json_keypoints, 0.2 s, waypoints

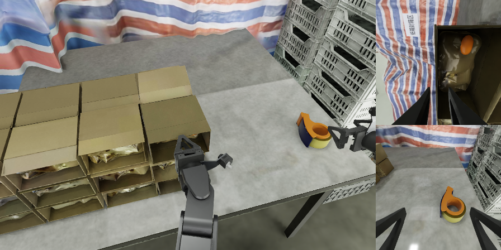R 442 -217 217, 94 3 -33, 3 -100 -2, 99. L 466 315 285, 100 -1 -1, -1 0 -100, 27. Camera 53 410 800, 66 -18 -73, -27 -96 -1
{"right": {"points": [329.4, -220.2, 256.9, 440.9, -156.9, 217.8, 444.0, -276.1, 215.7]}, "left": {"points": [346.1, 316.1, 286.0, 465.8, 314.6, 261.5, 466.3, 314.7, 308.5]}}

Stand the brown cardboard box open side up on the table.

{"left": {"points": [394.5, 315.3, 291.1, 514.5, 314.7, 270.5, 514.5, 314.6, 312.0]}}
